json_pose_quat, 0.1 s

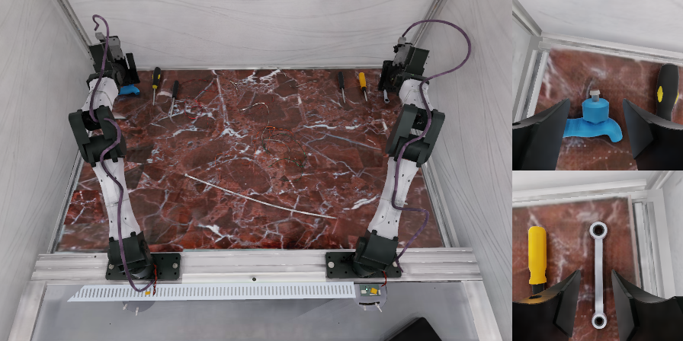R 643 -489 31, 79 -5 -61, -7 -100 -1, 39. L 666 463 50, 82 14 -55, 17 -99 0, 66. Camera -173 -10 904, 47 0 -88, -1 -100 0
{"right": {"position": [0.643, -0.489, 0.031], "rotation": [0.010, 0.896, -0.034, 0.443], "gripper": 0.039}, "left": {"position": [0.666, 0.463, 0.050], "rotation": [0.038, -0.878, -0.074, -0.470], "gripper": 0.066}}

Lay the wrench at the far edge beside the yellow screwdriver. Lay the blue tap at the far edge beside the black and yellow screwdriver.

{"right": {"position": [0.605, -0.488, 0.118], "rotation": [0.015, 0.881, -0.016, 0.473]}, "left": {"position": [0.633, 0.452, 0.135], "rotation": [0.035, -0.862, -0.065, -0.501], "gripper": 0.067}}
